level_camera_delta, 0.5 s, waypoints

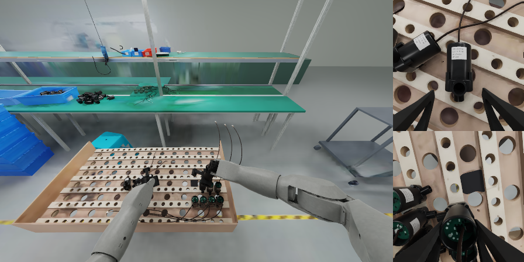R 47 817 434, -30 95 5, 18 1 98, 45. L -325 858 450, -23 86 45, 92 4 40, 71. Base. Camera 927, 0 64 77, 100 0 0

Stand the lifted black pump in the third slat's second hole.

R501504503501500499489 L497510504500500499501 B500501500
